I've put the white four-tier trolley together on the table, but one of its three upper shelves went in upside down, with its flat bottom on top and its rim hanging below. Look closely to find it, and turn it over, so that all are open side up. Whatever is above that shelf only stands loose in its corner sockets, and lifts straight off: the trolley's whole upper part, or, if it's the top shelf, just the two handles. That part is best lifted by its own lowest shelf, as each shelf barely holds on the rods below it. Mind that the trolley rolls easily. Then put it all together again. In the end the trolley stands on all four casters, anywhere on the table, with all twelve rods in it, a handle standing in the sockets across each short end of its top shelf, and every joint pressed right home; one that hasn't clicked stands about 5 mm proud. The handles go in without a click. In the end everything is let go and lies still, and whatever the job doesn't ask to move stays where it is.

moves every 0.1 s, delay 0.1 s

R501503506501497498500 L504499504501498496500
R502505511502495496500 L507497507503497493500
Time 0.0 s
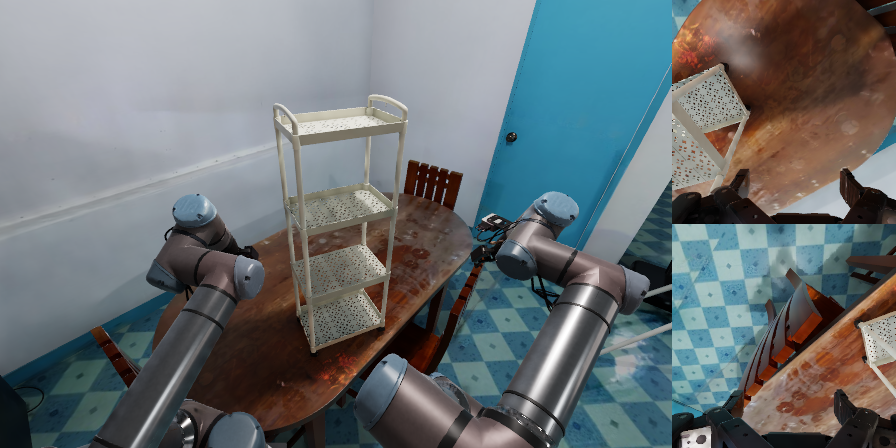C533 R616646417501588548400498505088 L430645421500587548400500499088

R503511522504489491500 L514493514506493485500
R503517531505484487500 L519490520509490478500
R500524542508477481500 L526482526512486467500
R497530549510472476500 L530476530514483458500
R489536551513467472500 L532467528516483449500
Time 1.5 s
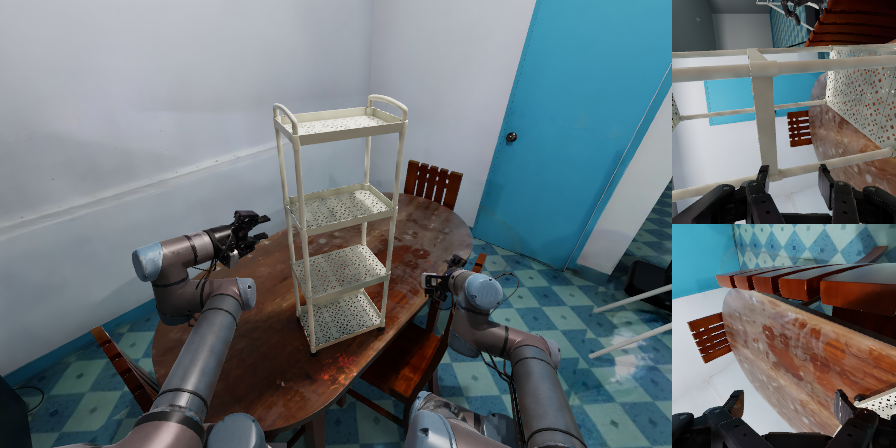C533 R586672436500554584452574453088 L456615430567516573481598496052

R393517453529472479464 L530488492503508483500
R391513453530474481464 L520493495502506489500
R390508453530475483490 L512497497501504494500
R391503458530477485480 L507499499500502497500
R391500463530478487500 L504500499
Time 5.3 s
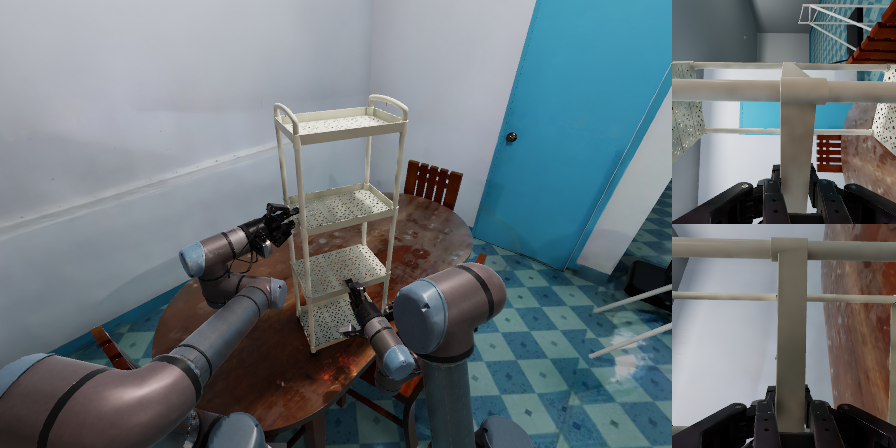C533 R512676433462499592500600501027 L478612439574500567500600500027

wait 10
L500498500
L500497500
L500492500
L500487500
L500475499
L500466499
L500452499
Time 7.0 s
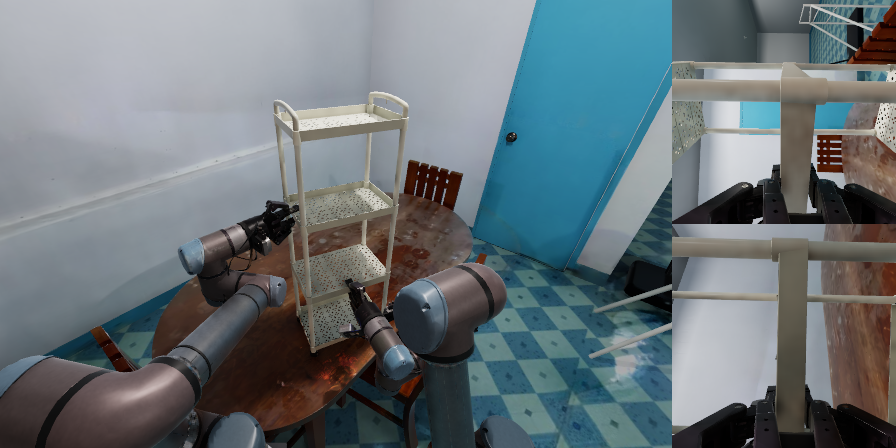C533 R512676433462500592500600501027 L478609439574500567500600500027

L500441499
L500431499
L500423499
L500418499
L500415499
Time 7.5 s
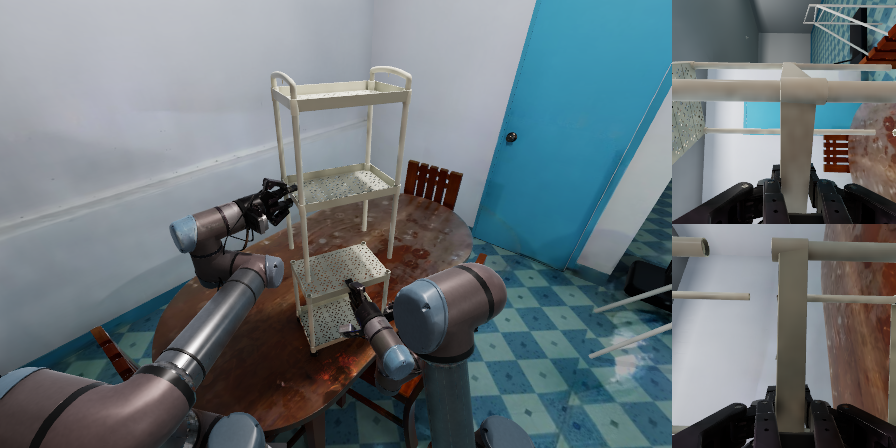C533 R512676433462500592500600501027 L478591439574500567500600500027

L500415498
L500415498
L500422498
L501429499
L501443499
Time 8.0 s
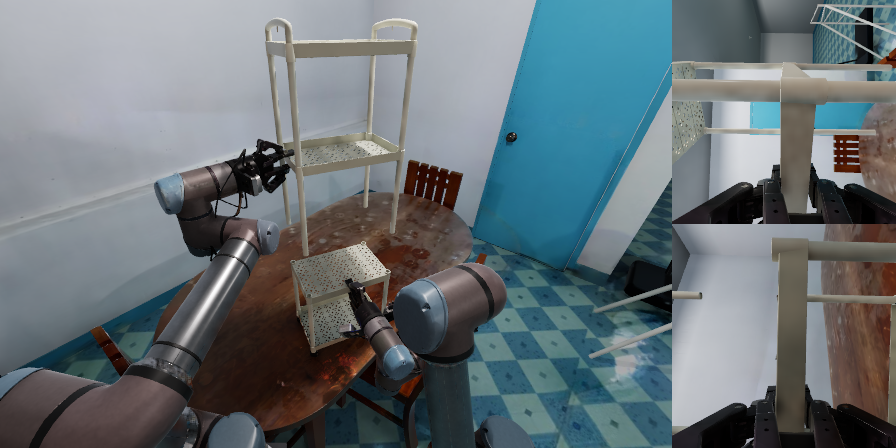C533 R512676433462500592500600501027 L478566439574500567500600500027

L501455499
L501471499
L501482500
L501491500
L501495500
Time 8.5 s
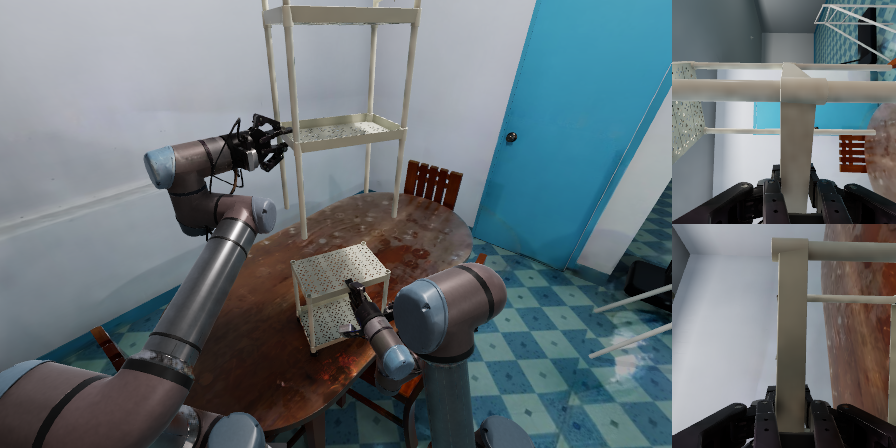C533 R512676433462500592500600501027 L478554439574500567500600500027

L500498500
hold
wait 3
R500498499
R500496499
R500489499
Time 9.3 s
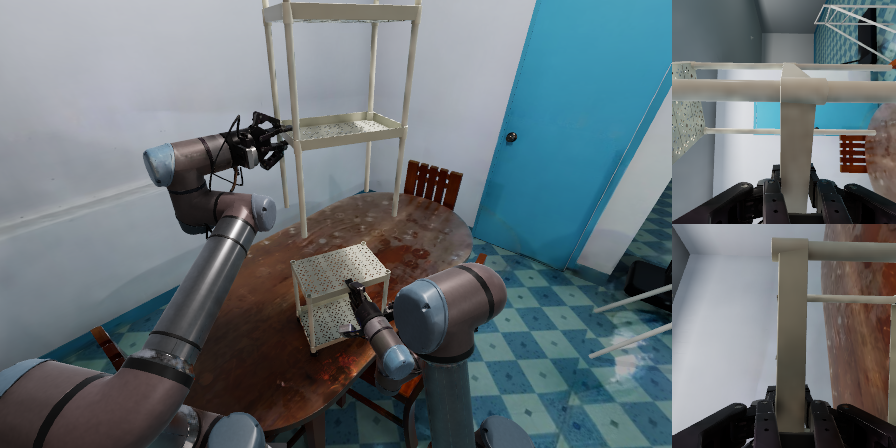C533 R512676433462500592500600501027 L478553439574500567500600500027

R500481499
R500467499499500503490
R500455499498500505490
R500441500495500513490
R500431499493500519490
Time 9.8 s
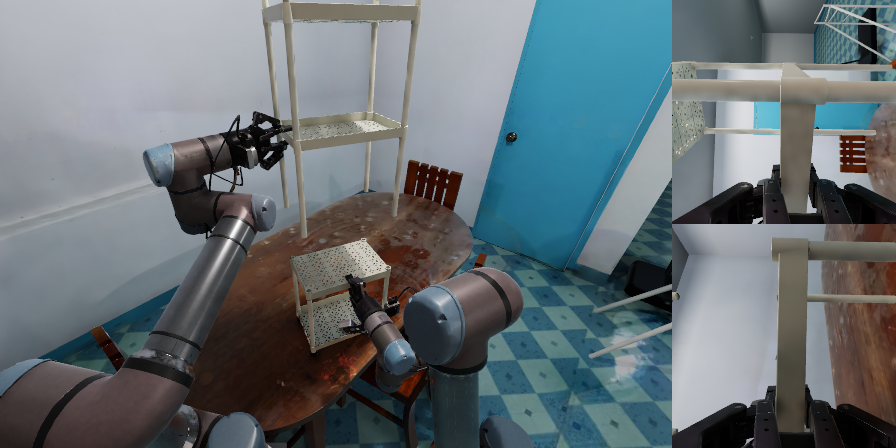C533 R512670433462500592499600499027 L478553439574500567500600500027

R501432499488500531490
R501435499483500541490
R501448499478500554490
R501459499474499563490
R500473499471500571490
